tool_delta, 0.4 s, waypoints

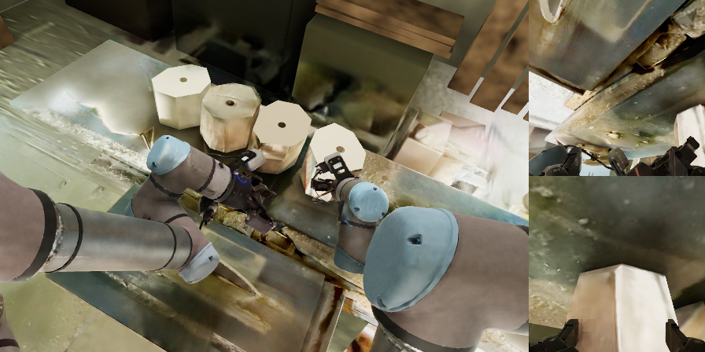R 287 803 622, 3 71 71, -100 0 4, 88. L 107 707 450, 79 62 3, -15 15 98, 88. Camera 868, 8 78 61, 99 -11 0

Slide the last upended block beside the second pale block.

R496501504500500500500
